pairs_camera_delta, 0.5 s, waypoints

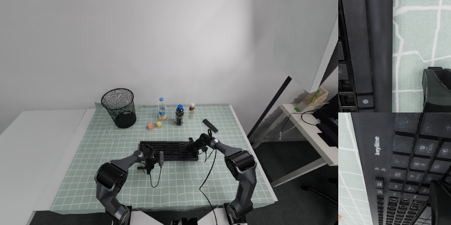R 126 273 940, -41 53 74, 9 84 -54, 0. L -120 361 884, -1 69 72, -1 72 -69, 13. Camera 918, 0 -67 -74

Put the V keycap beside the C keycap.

R: position x=+13 y=+26 z=+7 rotation rx=-3.0 ry=+1.5 rz=-2.1 | L: position x=+5 y=-43 z=-9 rotation rx=+0.0 ry=+0.0 rz=+0.0 grip=+12
